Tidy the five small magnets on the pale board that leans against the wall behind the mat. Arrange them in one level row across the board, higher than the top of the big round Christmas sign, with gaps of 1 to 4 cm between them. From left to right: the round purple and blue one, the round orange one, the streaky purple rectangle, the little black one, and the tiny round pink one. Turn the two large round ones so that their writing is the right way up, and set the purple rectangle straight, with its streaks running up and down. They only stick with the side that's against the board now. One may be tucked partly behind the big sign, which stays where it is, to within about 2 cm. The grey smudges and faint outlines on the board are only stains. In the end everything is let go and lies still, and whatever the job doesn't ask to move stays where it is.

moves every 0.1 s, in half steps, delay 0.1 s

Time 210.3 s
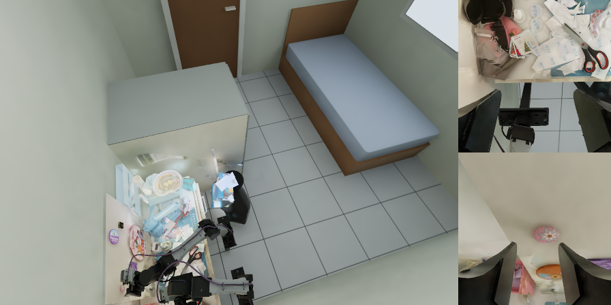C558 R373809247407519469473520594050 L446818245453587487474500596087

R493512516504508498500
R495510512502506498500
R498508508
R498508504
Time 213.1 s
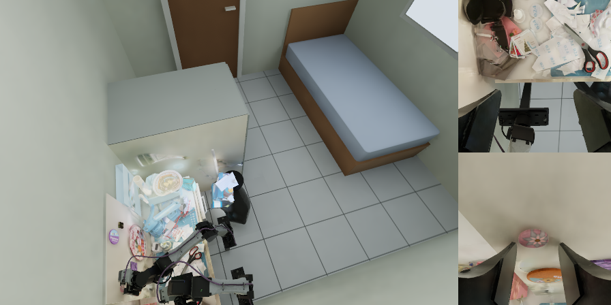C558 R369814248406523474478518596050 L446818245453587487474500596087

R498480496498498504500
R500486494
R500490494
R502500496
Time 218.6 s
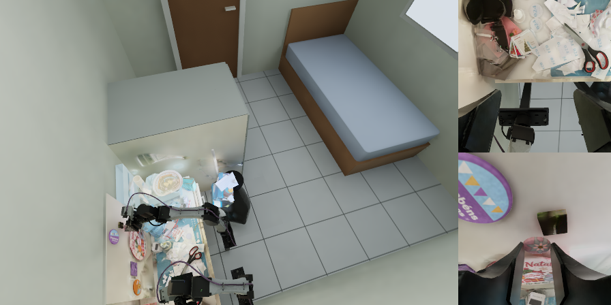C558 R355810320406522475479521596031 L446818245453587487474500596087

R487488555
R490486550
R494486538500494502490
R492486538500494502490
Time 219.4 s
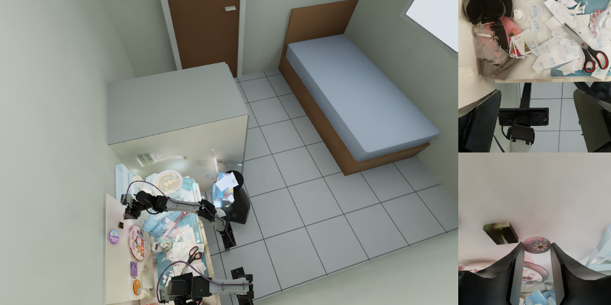C558 R350810336406520474478521595031 L446818245453587487474500596087

R493494514
R494494508
R492492502
R490492498
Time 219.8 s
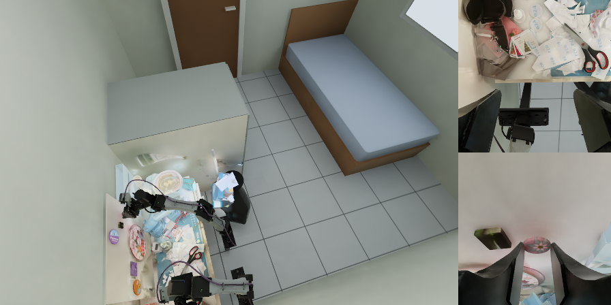C558 R347811338406520473478521595031 L446818245453587487474500596087

R494494498
R494494496
R492492494
R496490496
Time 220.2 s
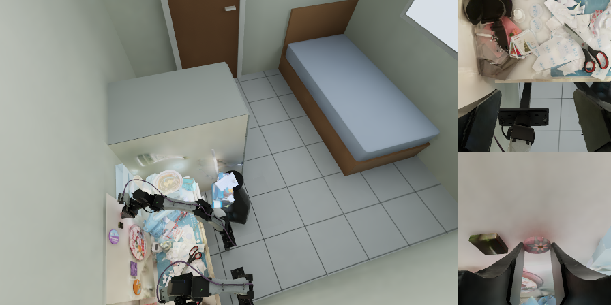C558 R345812338406520473478521595031 L446818245453587487474500596087

R500492498
R502492496
R504490496
R504490496
R504490496
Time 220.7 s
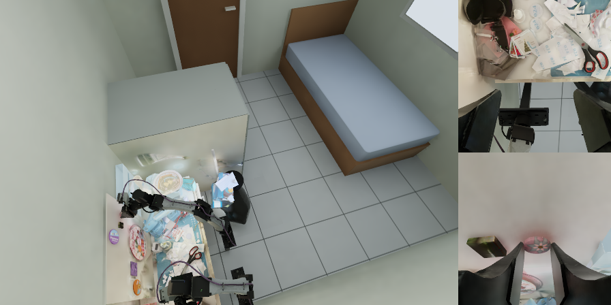C558 R345812338406520473477521595031 L446818245453587487474500596087

R504490496
R502492496
R502496498
R502496498
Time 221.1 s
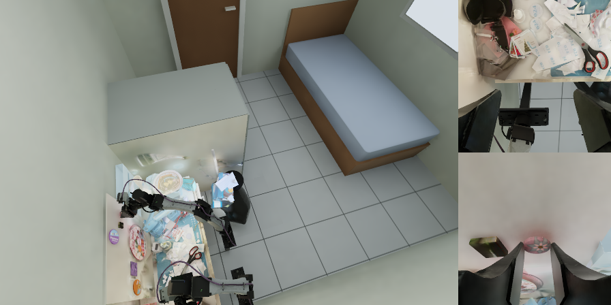C558 R345811338406520473478521595031 L446818245453587487474500596087

hold
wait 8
R494498496
R488500495
R488500495
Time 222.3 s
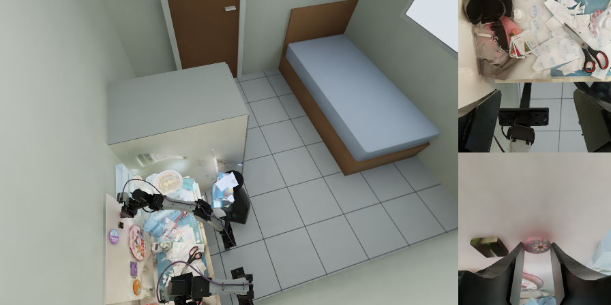C558 R345810338406520473477521595031 L446818245453587487474500596087

R490510500
R492520502500500496518
R492524504500500496518
R492522504500500496517
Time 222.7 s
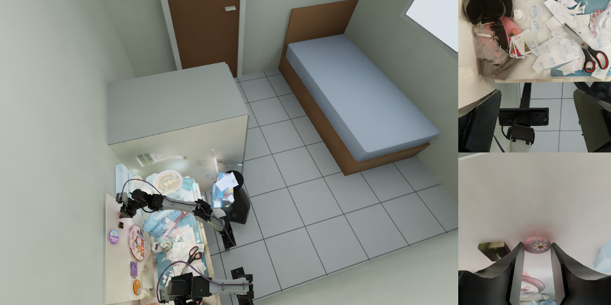C558 R345808337406519473476520595039 L446818245453587487474500596087

R492522504
R494520504
R496512502
R500504502
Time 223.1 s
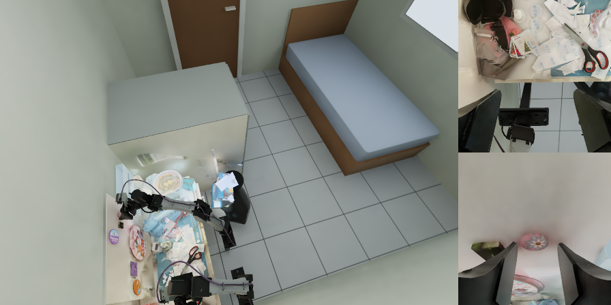C558 R344811337406520472477521595048 L446818245453587487474500596087

R502496502
R506492502
R508488504
R512486505
R518482507
R522478507
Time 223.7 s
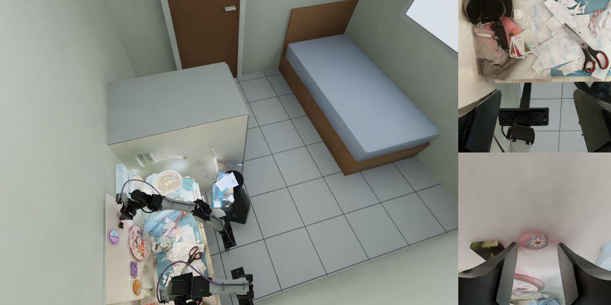C558 R344811337406521472477521595048 L446818245453587487474500596087

R536474510498500502500
R549468512
R564454491488504499500
R572434467480506499500
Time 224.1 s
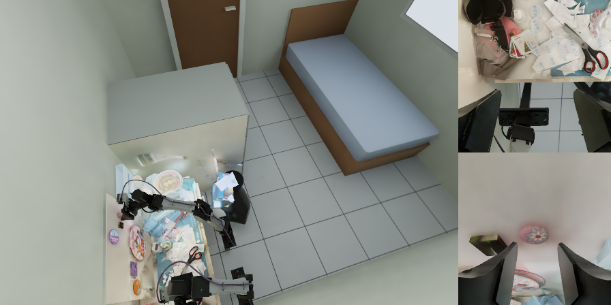C558 R346812337407523471476523594048 L446818245453587487474500596087

R560434467482506501500
R548438450476508499500
R539454438470510493500
R533470439470512489500
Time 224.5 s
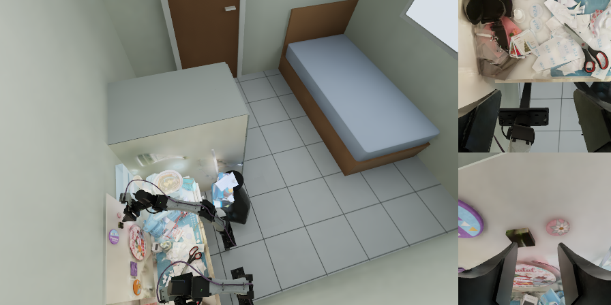C558 R352804331407519469476531592048 L446818245453587487474500596087

R535466438466514488539
R537454442466518488539
R538448452468518493523
R534444455472518495500
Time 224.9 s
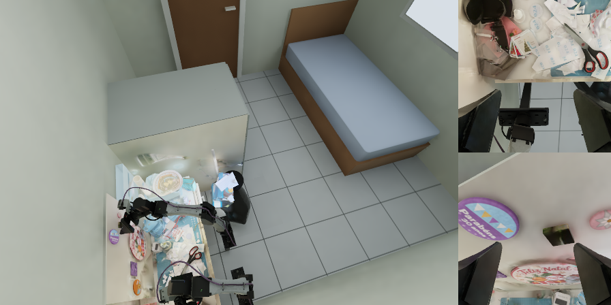C558 R354803318408522468480545587086 L446818245453587487474500596087

R530440467478518499500
R525440473482516501500
R523442487486514503500
R514446495490514506500
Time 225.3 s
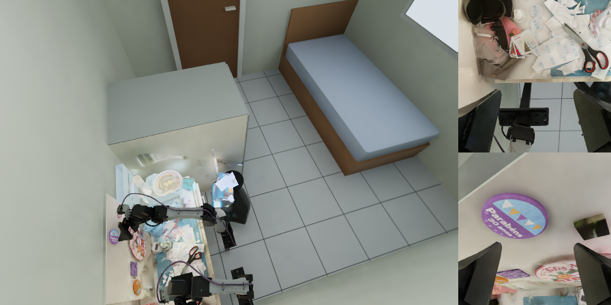C558 R355802311408524468485554583087 L446818245453587487474500596087

R506452500492514506500
R502456500494512506500
R498466498496510506500
R492480502498508502500
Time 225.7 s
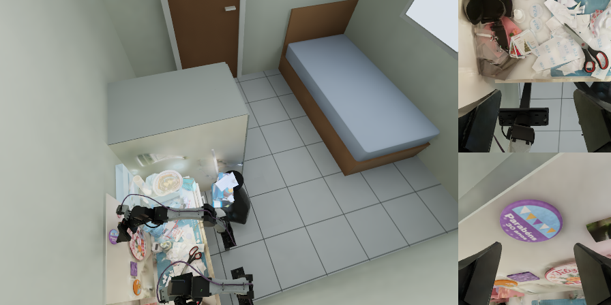C558 R356797308407521469486557581087 L446818245453587487474500596087

R486492503498508500500
R482498503498508500500
R488504505498508498500
R494500506498508498500
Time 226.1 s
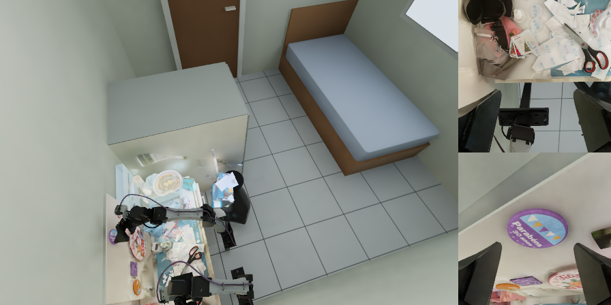C558 R354796307407520469485557581087 L446818245453587487474500596087

R496494508498508500500
R498490508498508500500
R498492508498508500500
R498494508498508500500
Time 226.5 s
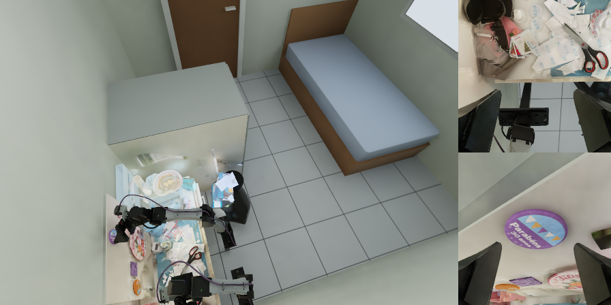C558 R353796307407520470486557581087 L446818245453587487474500596087

R498496506498508500500
hold
hold
hold
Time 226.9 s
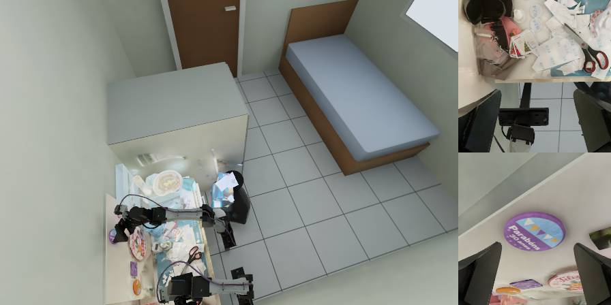C558 R353796308406520473489558581087 L446818245453587487474500596087

hold
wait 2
R500498494
R501498488
R501498488
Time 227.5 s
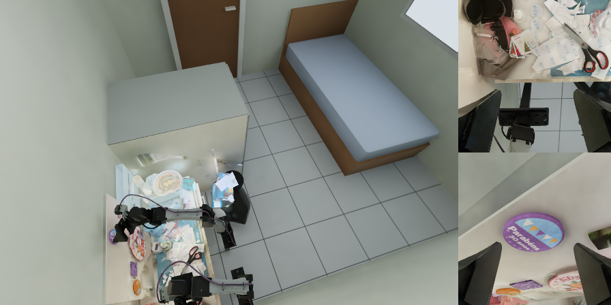C558 R353796308406520473490558581087 L446818245453587487474500596087

R500498492
hold
hold
hold
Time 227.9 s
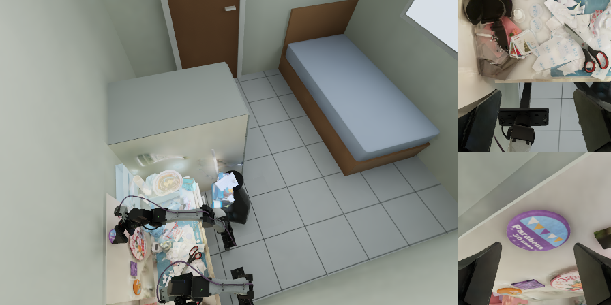C558 R353796306406520473489558581087 L446818245453587487474500596087

R492498498
R488500495
R482504495
R484514493
R484516493
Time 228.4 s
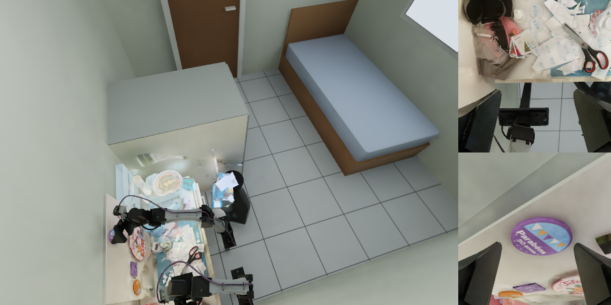C558 R352794306405519473488558581087 L446818245453587487474500596087

R484516493
R488510495
R492510496
R496510496
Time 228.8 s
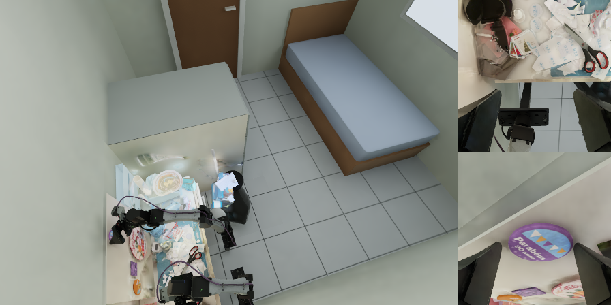C558 R350795306405519473489558581087 L446818245453587487474500596087

R498510496
R498510496
R498512498
R498512498
R498510498
R498510498
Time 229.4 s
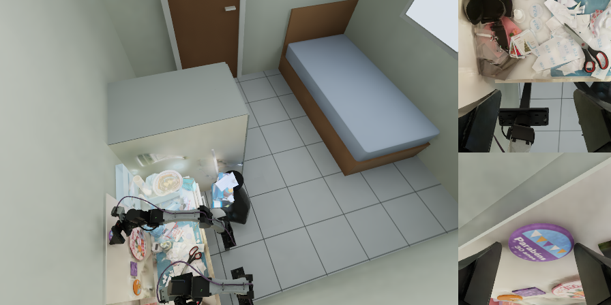C558 R350795306406519473489558581087 L446818245453587487474500596087

R498508498
R500504500
hold
hold
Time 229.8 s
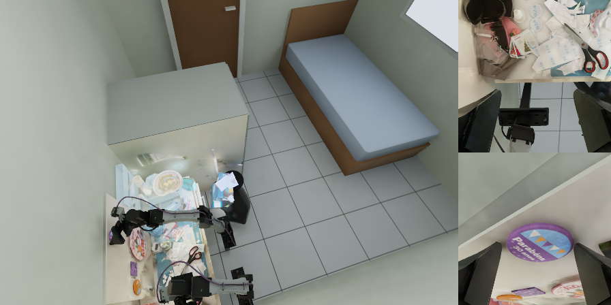C558 R349796305406520473489558581087 L446818245453587487474500596087

hold
R498504500
R494504500
R494504500
R494502500
R496500500500500500460
R496500500500500500460
R496500500500500500460
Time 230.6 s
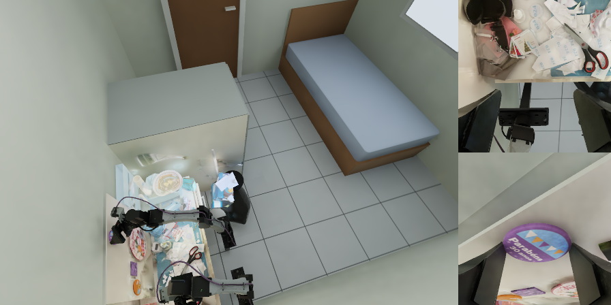C558 R349796305406520473489558581075 L446818245453587487474500596087

R496500500500500500460
R496500500500500502460
R500492502
R502486502500500504490
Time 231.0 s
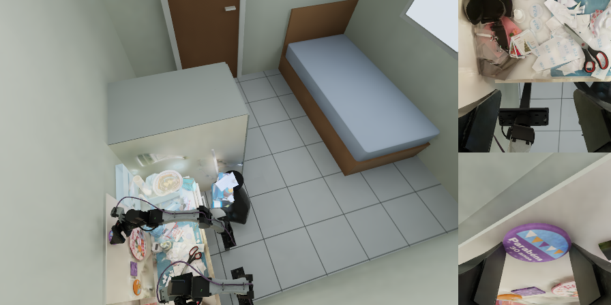C558 R349796305406521473489558581075 L446818245453587487474500596087

R508476502500500506490
R512466503500500508490
R526464501502498508490
R538460500504498510490
R547470480519496513490
R554476460533494518490
R554466448547490524490
R550458450553490530490
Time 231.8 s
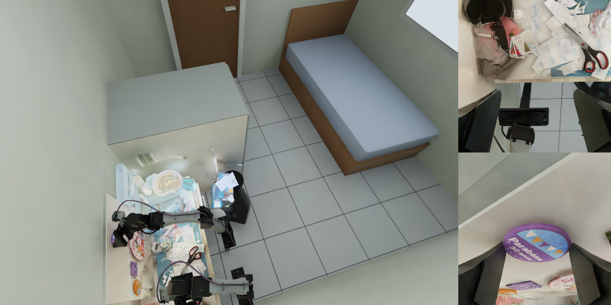C558 R352801300407525472488551585075 L446818245453587487474500596087

R542452466555492534490
R537454476555494534490
R535454480555492534490
R533456479555492534490
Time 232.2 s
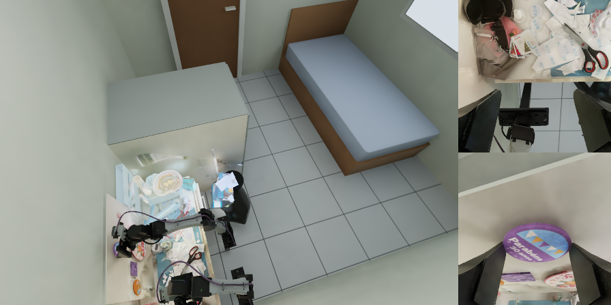C558 R356804291408526471479530593075 L446818245453587487474500596087

R533456479557492533490
R533454479556492535490
R533452481555492534490
R533458483555492532490
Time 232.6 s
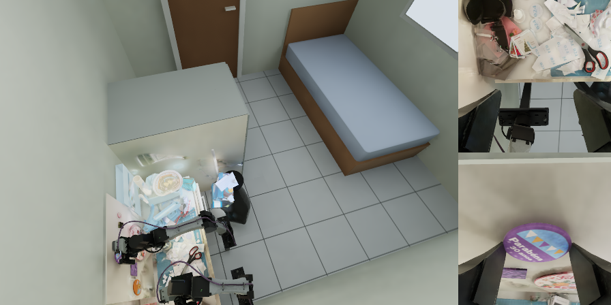C558 R359807282408526470469499595075 L446818245453587487474500596087

R531456485555492532490
R531454483553492532490
R531454483553492532490
R529458483553492532490
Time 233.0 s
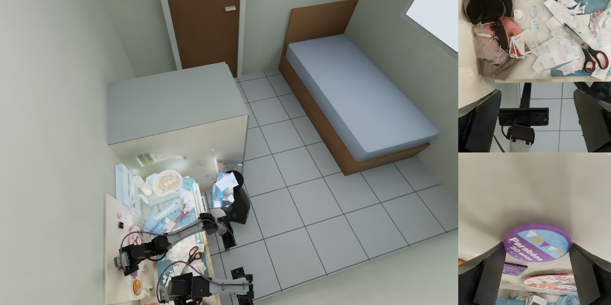C558 R362810275408527471463471588075 L446818245453587487474500596087

R529460481553492532490
R527462481553492532490
R527464479553492530490
R525468477553492530490
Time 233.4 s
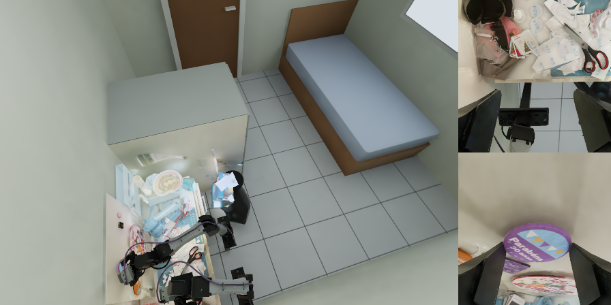C558 R365812268408527471460446574075 L446818245453587487474500596087

R523476473553494528490
R521484473549494526490
R513486485537496522490
R507496488531498517490
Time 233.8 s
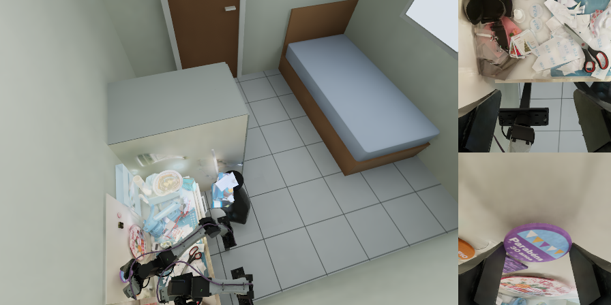C558 R370811261408525470462426556075 L446818245453587487474500596087

R500500492527500515490
R499506486525500513490
R501506488520500511490
R496504494514500509490
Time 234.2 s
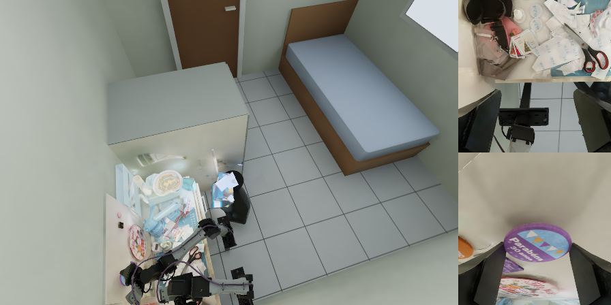C558 R370812258407524472465418545075 L446818245453587487474500596087

R490498500508500508490
R486496499504502506490
R484494499502502506490
R482486499500502508490
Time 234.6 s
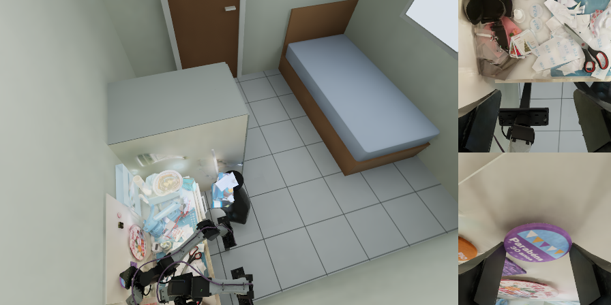C558 R369816256407525472465416541075 L446818245453587487474500596087

R488472503500502510490
R492464506498500510490
R494464504498500510490
R494466504498498510490
